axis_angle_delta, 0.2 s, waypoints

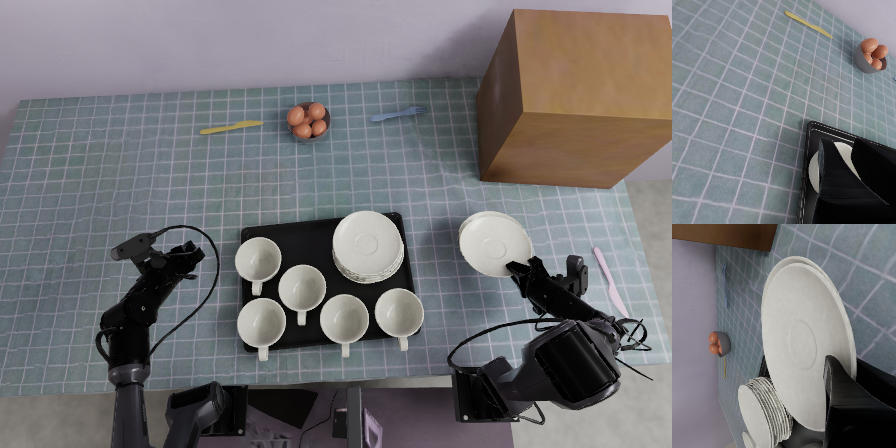R 235 -375 103, 72 32 -61, -55 -27 -79, 8. L 289 309 195, 73 -13 -67, 21 -89 40, 19. Camera -7 5 1033, 37 0 -93, -5 -100 -2

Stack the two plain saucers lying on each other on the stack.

right position: 2.3 7.2 4.0; rotation: 0.24 -0.37 0.90 13.3; gripper: 0.0
left position: 0.0 -0.1 0.0; rotation: 0.32 0.73 0.61 0.2; gripper: 2.0
